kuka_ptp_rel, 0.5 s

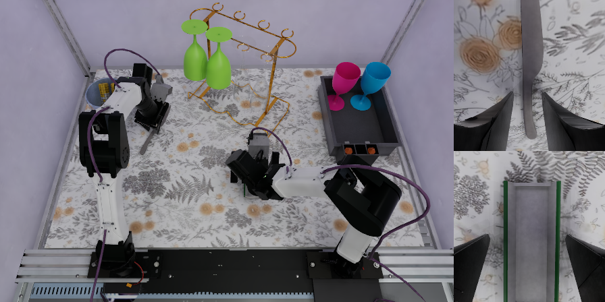R joints 53 99 48 -4 37 42, 287 -60 29, 76 0 -65, -1 -100 -2, 90. L joints -3 129 103 -50 6 20, 459 281 18, 24 -11 -96, -39 -92 0, 34. Camera -173 11 945, 50 1 -86, 1 -100 -1

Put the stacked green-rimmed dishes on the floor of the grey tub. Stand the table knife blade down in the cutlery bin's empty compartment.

R: PTP_REL {A1 -0.09, A2 0.20, A3 -0.13, A4 0.26, A5 -0.24, A6 0.08}
R: GRIP(90.8)
L: PTP_REL {A1 -0.01, A2 0.30, A3 -0.37, A4 0.42, A5 0.00, A6 -0.01}
L: GRIP(32.3)
